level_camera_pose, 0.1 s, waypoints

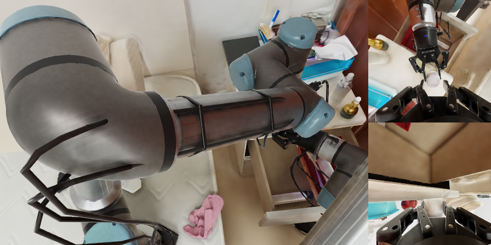R 189 729 419, -68 23 69, -71 0 -70, 51. L 186 670 420, 0 100 0, -83 1 -56, 59. Camera 752, -14 85 51, 99 16 0
R547682355432523569429500430051 L546668355500600500417501444059

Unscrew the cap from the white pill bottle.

R547682355432523569429500430012 L546669355501600500417501444060
